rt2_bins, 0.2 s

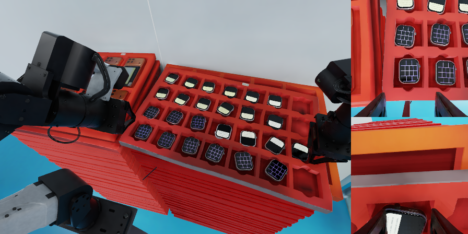R 278 -187 -7, -2 8 -100, -100 8 2, 43. L 202 270 140, 57 -4 -82, -7 -100 0, 47. Camera -19 30 465, 57 27 -77, 27 -95 -14

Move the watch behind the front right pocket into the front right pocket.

0 128 129 129 128 128 128 140 128 128 128 128 128 128 134
